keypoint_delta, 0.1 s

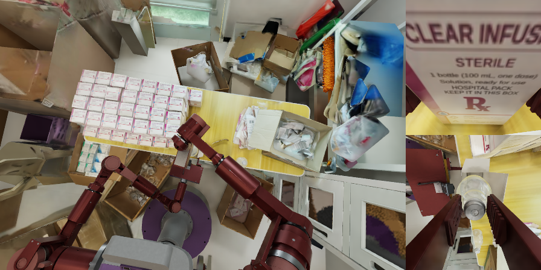R -61 800 41, 2 100 -2, 28 1 96, 27. L -55 966 36, 26 26 93, 96 0 -27, 73. Camera 1022, 0 99 13, 100 0 0

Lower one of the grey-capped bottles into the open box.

R503501500500500508497500496 L500500500495500501506500498
